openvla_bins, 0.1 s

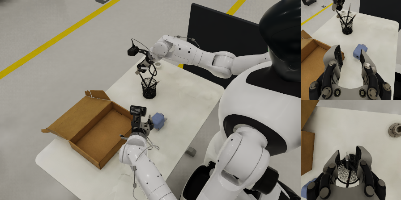R -67 -165 1406, -57 46 68, 41 -56 72, 35. L -26 75 1131, 16 -57 81, 99 13 -11, 41. Camera 1126, 0 -64 -77

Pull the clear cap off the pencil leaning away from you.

128 128 128 128 129 130 0 128 128 128 128 128 128 80
